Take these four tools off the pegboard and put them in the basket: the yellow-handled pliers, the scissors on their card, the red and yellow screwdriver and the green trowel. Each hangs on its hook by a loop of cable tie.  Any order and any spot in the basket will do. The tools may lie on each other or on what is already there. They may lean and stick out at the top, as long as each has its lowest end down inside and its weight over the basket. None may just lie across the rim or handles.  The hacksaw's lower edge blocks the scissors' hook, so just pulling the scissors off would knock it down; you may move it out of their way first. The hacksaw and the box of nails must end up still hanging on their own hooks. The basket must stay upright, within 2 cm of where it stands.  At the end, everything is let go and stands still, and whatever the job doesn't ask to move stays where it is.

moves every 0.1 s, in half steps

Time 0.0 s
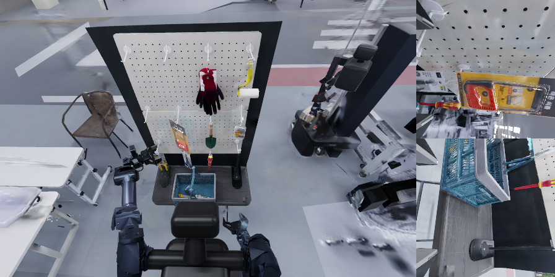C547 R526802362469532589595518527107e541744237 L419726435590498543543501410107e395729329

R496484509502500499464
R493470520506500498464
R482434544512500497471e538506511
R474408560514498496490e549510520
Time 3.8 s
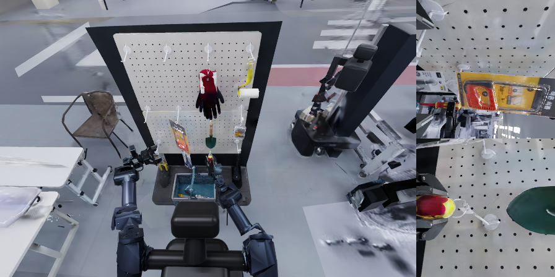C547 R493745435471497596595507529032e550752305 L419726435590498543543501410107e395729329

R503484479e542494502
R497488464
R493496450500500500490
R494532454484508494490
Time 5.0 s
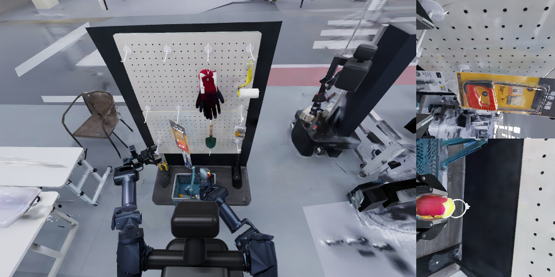C547 R490780419511556582599490494032e538750311 L419726435590498543543501410107e395729329

R487576499466516490490
R500570506478510493490
R502560514486502495490
R499544511489500499490e505480534
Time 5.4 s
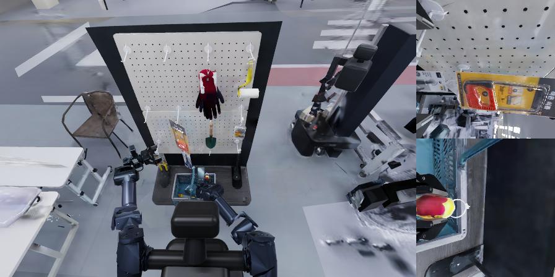C547 R489793419518567572598485490032e534746318 L419726435590498543543501410107e395729329

R500530508494500500490
R502510508
R503504503
hold
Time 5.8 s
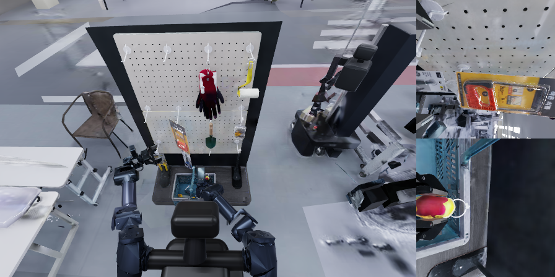C547 R489797420518569570598484490032e535744321 L419726435590498543543501410107e395729329

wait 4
R500500500500500500516
R500498500500500500516
R499496498500500500514
R499494498500500500505e519490516
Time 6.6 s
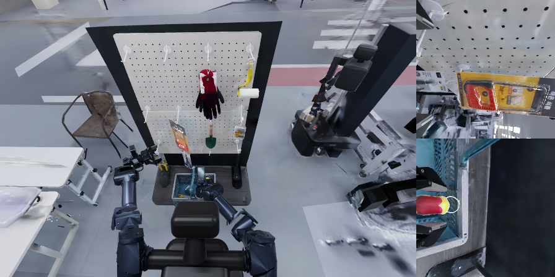C547 R489796420517569570598485490046e535744321 L419726435590498543543501410107e395729329

R498474486e529492515
R496452478
R484420461
R482400447
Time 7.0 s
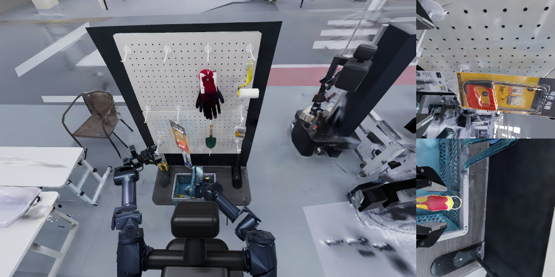C547 R488785414519569570598483490047e540744322 L419726435590498543543501410107e395729329

R491384457507494504500e532504496
R498378469514488507500e543500499
R515374486523482509500
R517368495530478513500
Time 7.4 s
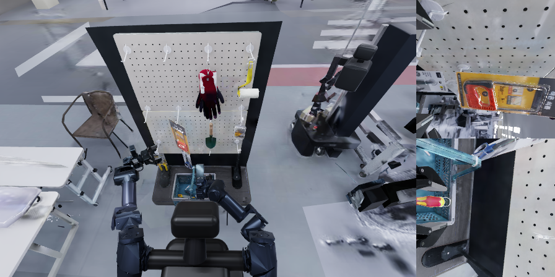C547 R488760409508561579599489498047e549743321 L419726435590498543543501410107e395729329

R527370501532478512500
R525368500532476512500
R525364502532476512500
R528364503532476512500
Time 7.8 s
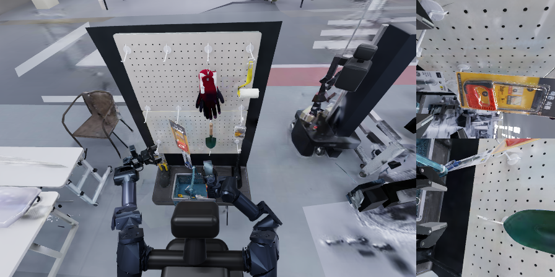C547 R492734409488542590599497514047e564739322 L419726435590498543543501410107e395729329

R526364504532476512500
R528364505532478510500e554472500
R527368516532480510500e541472506
R527370526530484511500
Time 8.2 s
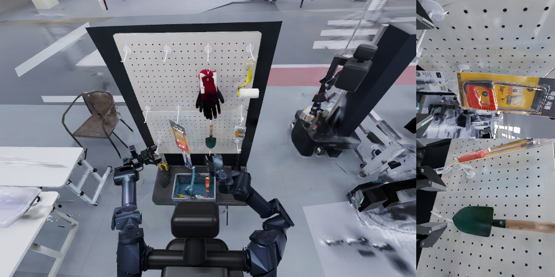C547 R497708411470521593595500531047e574733323 L419726435590498543543501410107e395729329

R525374541527488509500
R522372552527490509500
R519382559525490510500
R517388558523490509500
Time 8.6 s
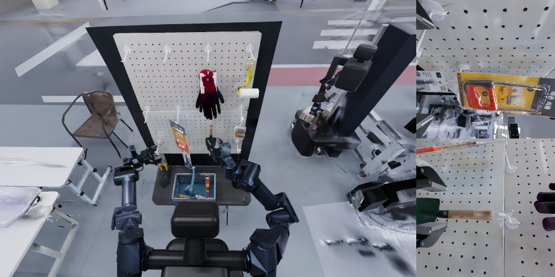C547 R500684421461501592592500539047e577725329 L419726435590498543543501410107e395729329

R506420556516494506500
R498446556511498503500
R483478554
R478492551
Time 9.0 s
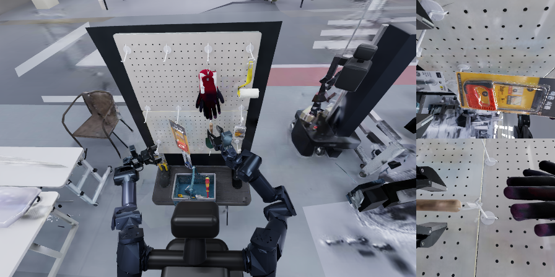C547 R499674432459494591591499541047e575720335 L419726435590498543543501410107e395729329

R479500537
R485500522e477500514
R492500510
R497500503
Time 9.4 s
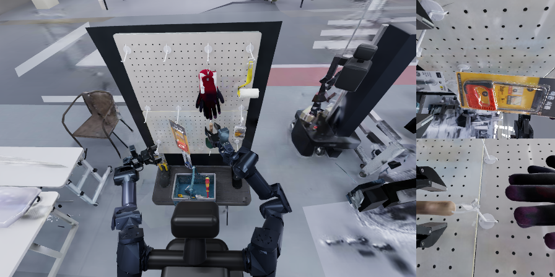C547 R496674436459494591591499541047e571720337 L419726435590498543543501410107e395729329

hold
hold
hold
R500500500498500501460
R500500500498500501460
